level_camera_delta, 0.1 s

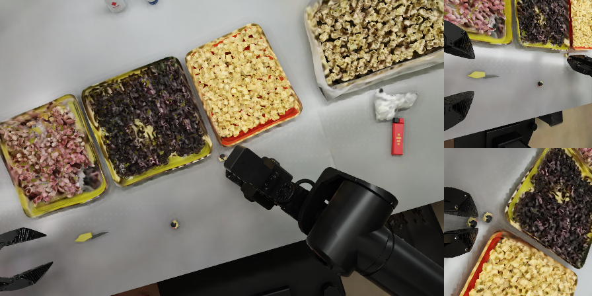R -21 832 41, -46 82 34, 59 0 81, 16. L -393 748 -138, 62 76 18, 28 1 -96, 50. Camera 847, -6 99 8, 100 6 0

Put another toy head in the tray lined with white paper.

R502494498500500500484 L500500500500500500501
